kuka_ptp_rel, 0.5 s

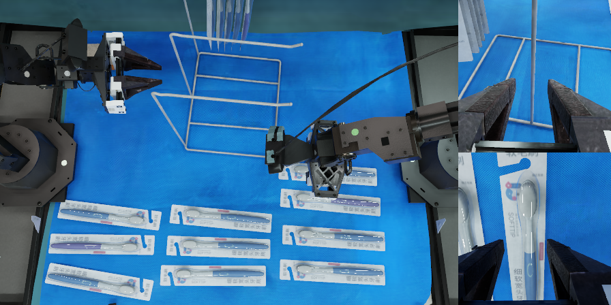R joints 4 2 34 0 55 8, -21 -167 52, -1 -3 -100, 100 -7 0, 35. L joints 52 -9 68 57 -60 -26, 150 166 147, 8 -98 -17, -100 -8 -2, 26. Camera -162 28 768, 24 -1 -97, 0 -100 1

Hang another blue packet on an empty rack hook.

R: PTP_REL {A1 0.08, A2 0.35, A3 0.35, A4 0.00, A5 -0.71, A6 0.06}
R: GRIP(36.2)
L: GRIP(26.2)
